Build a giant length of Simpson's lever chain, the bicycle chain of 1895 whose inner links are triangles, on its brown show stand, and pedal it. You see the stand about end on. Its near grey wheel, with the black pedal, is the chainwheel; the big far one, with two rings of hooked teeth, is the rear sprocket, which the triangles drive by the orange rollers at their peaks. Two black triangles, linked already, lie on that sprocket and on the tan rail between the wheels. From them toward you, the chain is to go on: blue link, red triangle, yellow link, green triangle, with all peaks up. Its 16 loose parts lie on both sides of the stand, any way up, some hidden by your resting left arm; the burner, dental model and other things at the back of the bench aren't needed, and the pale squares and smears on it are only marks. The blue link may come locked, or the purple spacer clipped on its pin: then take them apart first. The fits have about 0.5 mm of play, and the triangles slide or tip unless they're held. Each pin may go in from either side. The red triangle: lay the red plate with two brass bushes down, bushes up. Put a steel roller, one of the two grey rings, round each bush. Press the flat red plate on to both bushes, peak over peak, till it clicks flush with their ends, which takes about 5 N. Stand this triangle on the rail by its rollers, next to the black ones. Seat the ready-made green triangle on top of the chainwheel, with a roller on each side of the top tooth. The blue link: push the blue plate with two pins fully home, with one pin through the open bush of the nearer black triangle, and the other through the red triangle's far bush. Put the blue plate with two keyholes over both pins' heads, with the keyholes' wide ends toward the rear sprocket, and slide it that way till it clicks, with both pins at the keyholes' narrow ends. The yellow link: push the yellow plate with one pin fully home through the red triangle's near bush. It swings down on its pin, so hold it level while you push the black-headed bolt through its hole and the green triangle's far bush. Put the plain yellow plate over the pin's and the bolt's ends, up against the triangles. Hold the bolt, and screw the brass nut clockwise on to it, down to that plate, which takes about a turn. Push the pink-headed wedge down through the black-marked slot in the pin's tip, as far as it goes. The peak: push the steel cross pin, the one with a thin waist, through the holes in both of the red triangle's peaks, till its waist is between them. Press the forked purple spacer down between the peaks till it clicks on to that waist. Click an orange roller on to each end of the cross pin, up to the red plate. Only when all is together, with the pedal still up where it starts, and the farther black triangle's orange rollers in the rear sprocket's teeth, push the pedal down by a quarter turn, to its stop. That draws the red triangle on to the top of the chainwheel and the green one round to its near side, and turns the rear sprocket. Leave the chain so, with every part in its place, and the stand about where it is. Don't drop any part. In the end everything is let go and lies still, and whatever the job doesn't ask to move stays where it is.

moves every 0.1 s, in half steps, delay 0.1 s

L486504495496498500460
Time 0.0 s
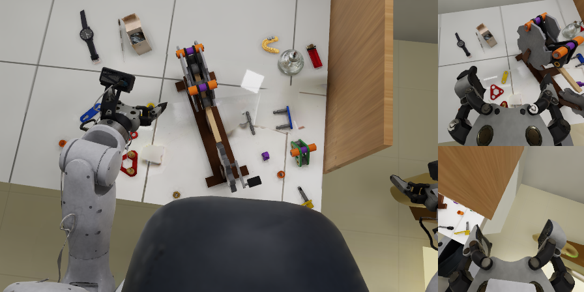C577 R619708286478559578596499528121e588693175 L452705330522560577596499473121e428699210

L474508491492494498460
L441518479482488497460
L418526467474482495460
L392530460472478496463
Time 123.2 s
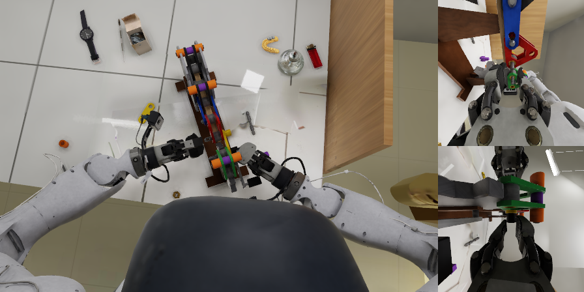C577 R511718297416502554499400503018e615666231 L488718302595500531500400499022e386673235

L490500499
hold
hold
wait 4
L492504506502504508517
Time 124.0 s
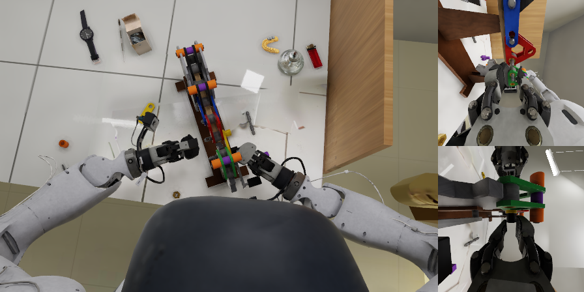C577 R511718297416502554499400503018e616666231 L487718302595500531500400499022e384671235

L485510511501506514517
L470520526504512532511
L460528534505518546500
L450524543509520551500
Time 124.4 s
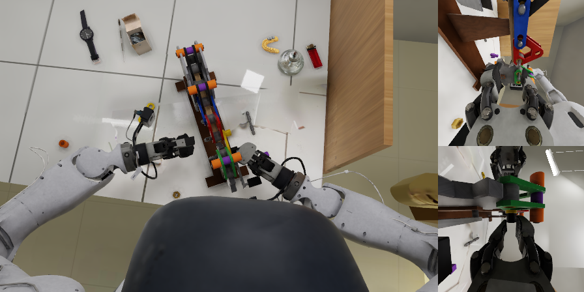C577 R511718297416502554499400503018e616666231 L481723305595520523521402497038e383667238

L450528543509522553500
L450530543507522552500
L451526545507522552500
L451528547507522552500
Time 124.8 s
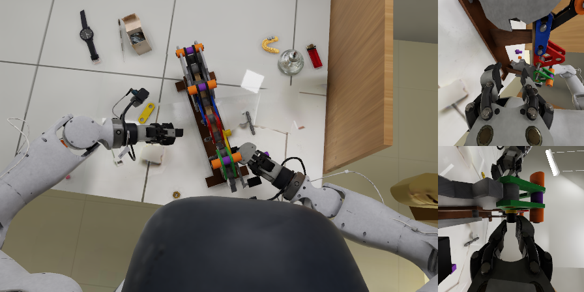C577 R511718297416502554499400503018e616666231 L470731313583555509556418487038e383661246

L453526547507522552500
L455526546507522552500e530498546
L455526546509522551500e535500548
L457526546507522550500
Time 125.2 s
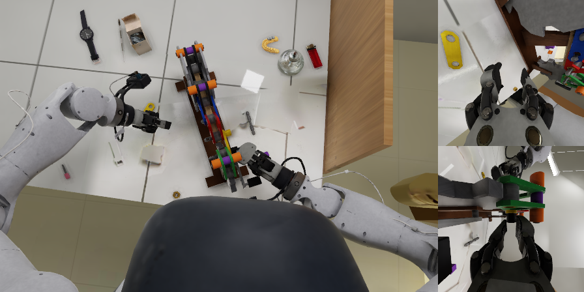C577 R511718297416502554499400503018e616666231 L459738321557582501579446472038e388659255

L454528543507522552500
L458528544507522552500
L456530544505522552500
L462524538506520544500
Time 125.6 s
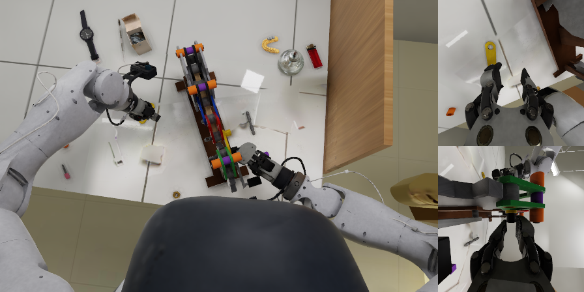C577 R511718297416502554499400503018e616666231 L448745329521598498588480458038e397658265

L468520532504516538500
L477514521503510526500
L491508514503506516500
L494504508502504508500
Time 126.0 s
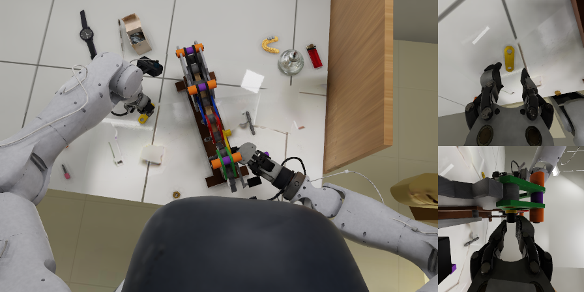C577 R511718297416502554499400503018e616666231 L443748334501600499587499450038e404657271

hold
hold
hold
hold
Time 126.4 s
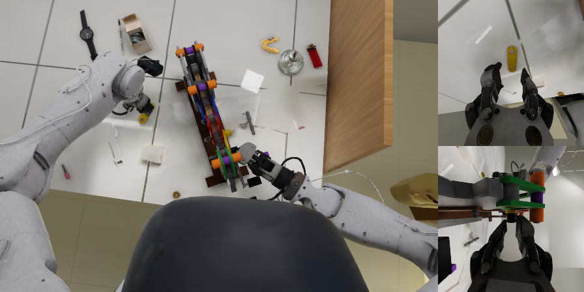C577 R511718297416502554499400503018e616666231 L443748334500600499586500449038e405657271

L502512500
L502526500
L502538498
L500540498
L500534498
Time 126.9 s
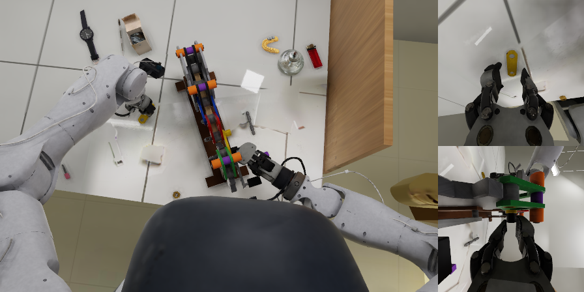C577 R511718297416502554499400503018e616666231 L443754334500600500586500449038e407659272

L500526498
L500518498
L500512498
L500506500
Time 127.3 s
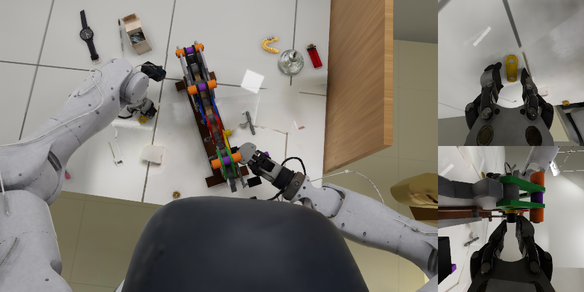C577 R511718297416502554499400503018e616666231 L443757334500600500586500449038e409661272

hold
L500502500500500500494
L500502500500500500494
L500502500500500500488
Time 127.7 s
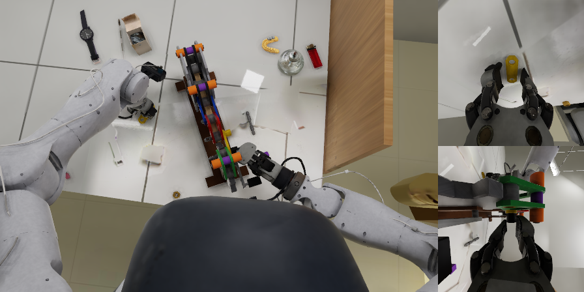C577 R511718297416502554499400503018e616666231 L443758334500600499586500450034e409661272

L500502498500500500488
L500500498500500500488
L500500498500500500488
L498500500500500500488
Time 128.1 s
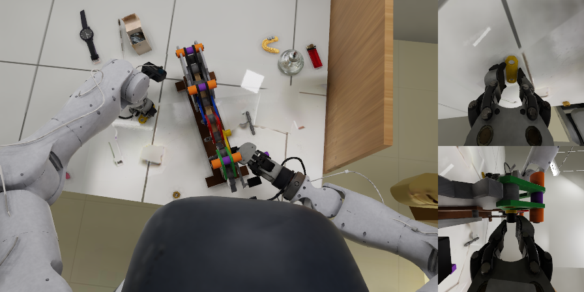C577 R511718297416502554499400503018e616666231 L443758334500600500586500449022e409661272

L498500500500500500494
L498500500500500500494
L500500500500500500494
L500500500500500500504
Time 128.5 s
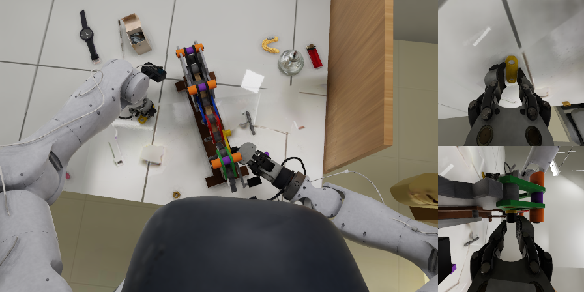C577 R511718297416502554499400503018e616666231 L443758334500600500586500449022e408661272

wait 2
L504482498500498498500
L506462494498498494500
L514450493499494486500
L521450489499492480500
L529460480498488472500
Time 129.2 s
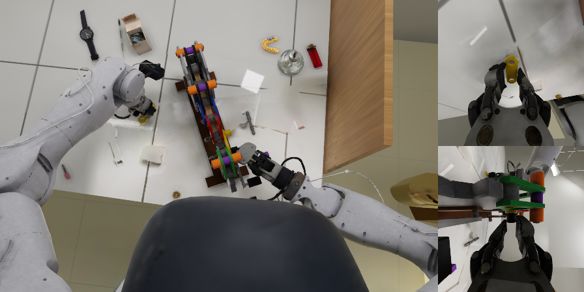C577 R511718297416502554499400503018e616666231 L446750332509600498588491453022e403659269

L536468472496486466500
L536472470496484464500
L536472470496484464500
L536474468496484464500
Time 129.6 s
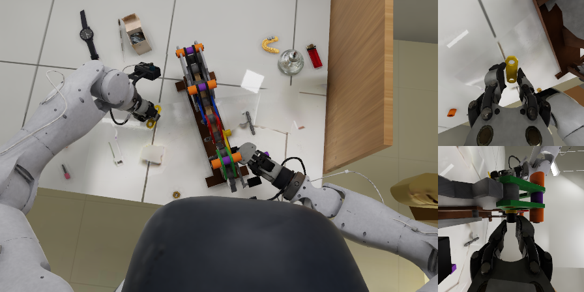C577 R511718297416502554499400503018e616666231 L454744326534594498587468463022e395659263

L536476468496486464500
L534476468496486464500
L534474468496484464500
L534474468496484464500
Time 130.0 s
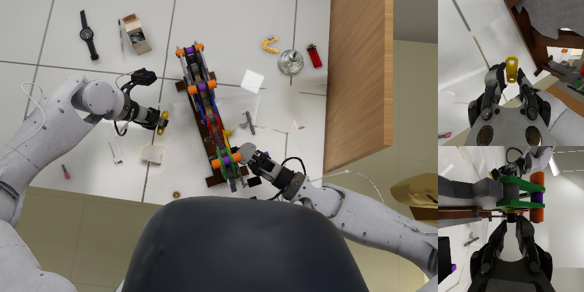C577 R511718297416502554499400503018e616666231 L461738320558581500579444474022e388660255

L536476468496486466500
L536476468496486466500
L536474466496486464500
L534476466494486464500
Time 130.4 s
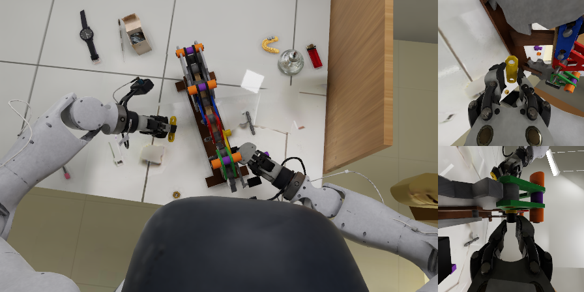C577 R511718297416502554499400503018e616666231 L469733314577564506563425483022e384662247

L534476466494484466500e490520457
L534476468494484466500e492522458
L536474466496486464500
L534476468496486464500
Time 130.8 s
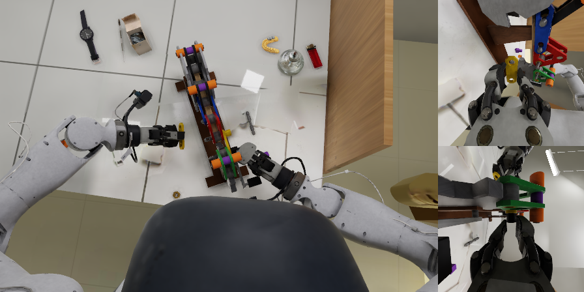C577 R511718297416502554499400503018e616666231 L477727307590542513543410491022e382665239

L536476466494486464500
L536478466494484464500
L538476466494484464500
L538476466494486464500
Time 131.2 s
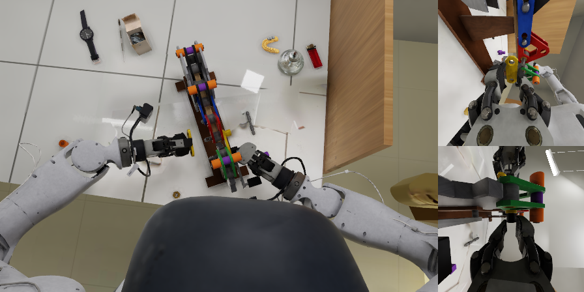C577 R511718297416502554499400503018e616666231 L483722301596518523519402498022e383669233

L538474468494486464500
L527482475495490474500
L519488483497494484500
L510492495498496492500
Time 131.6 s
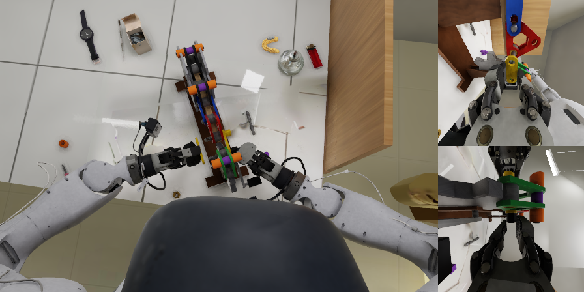C577 R511718297416502554499400503018e616666231 L489718296595501530500400501022e385674229

L506496498e507510490
hold
hold
hold
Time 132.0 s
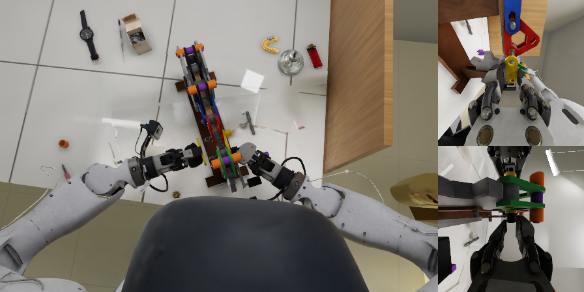C577 R511718297416502554499400503018e616666231 L489718296595499531499400502022e386675228

hold
L508498504
L516500507500502502500
L514496507
L510492505
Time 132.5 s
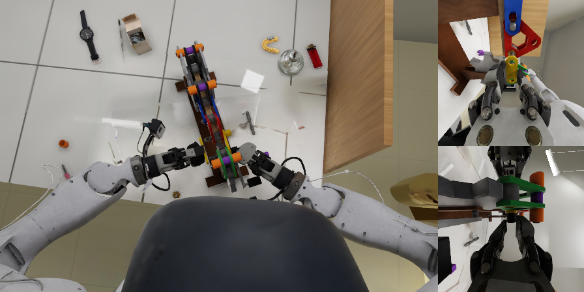C577 R511718297416502554499400503018e616666231 L491718297595500530500400502022e386676228

L508496498
L508498494
L506504496
L506508498
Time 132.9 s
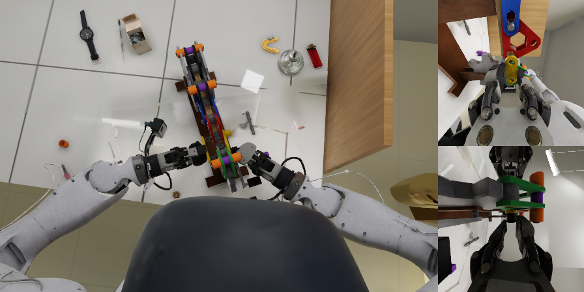C577 R511718297416502554499400503018e616666231 L492718297595500530500400502022e387676228

L506508502
L504506506
L502502506
L502500508
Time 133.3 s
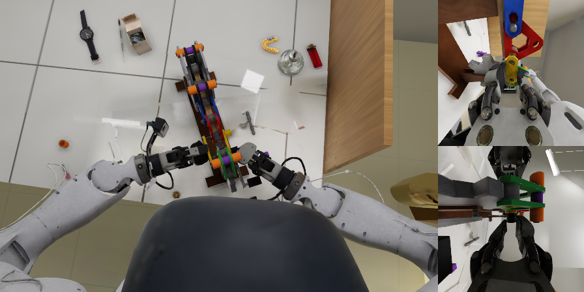C577 R511718297416503554499400503018e616666231 L493718298596500529499400501022e388677229

L502496506
L502494506
L502492502
L504492498
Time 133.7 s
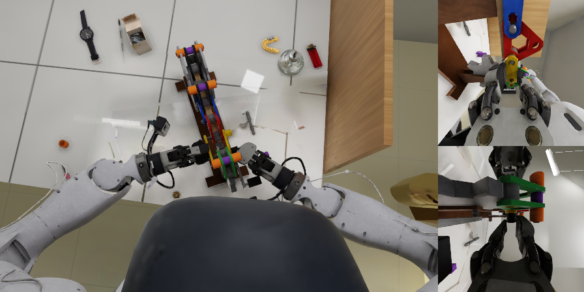C577 R511718297416502554499400503018e616666231 L494718298596501529500400502022e388677229

L504496496
L506498494
L506500498
L506502502
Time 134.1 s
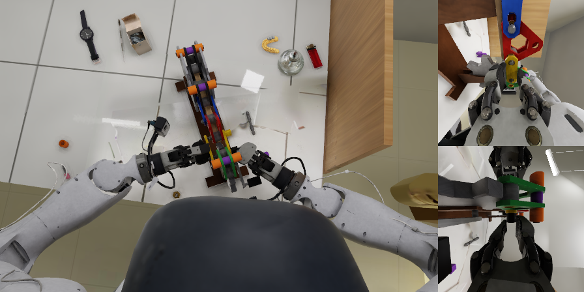C577 R511718297416502554499400503018e616666231 L494718298595501530500400502022e388677229

L504502502
hold
hold
hold
